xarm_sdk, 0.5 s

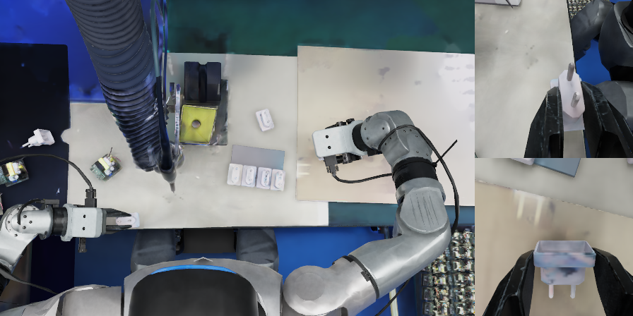R 245 -245 39, -7 38 -92, 98 17 -1, 43. L 107 145 57, -3 -86 -52, -100 2 3, 12. Camera 142 -4 857, 10 -8 -99, -1 -100 8
right.set_servo_cartesian([245.1, -245.1, 39.5, -179.5, -22.9, 99.8])
right.set_gripper_position(440)
left.set_servo_cartesian([106.9, 144.8, 57.3, 177.0, -58.9, -88.8])
left.set_gripper_position(129)

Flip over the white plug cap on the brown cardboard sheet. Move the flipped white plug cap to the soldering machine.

right.set_servo_cartesian([259.6, -249.1, 44.8, -179.4, -7.1, 101.3])
right.set_gripper_position(0)
left.set_servo_cartesian([110.9, 79.8, 84.0, 179.7, -59.8, -85.7])
left.set_gripper_position(0)
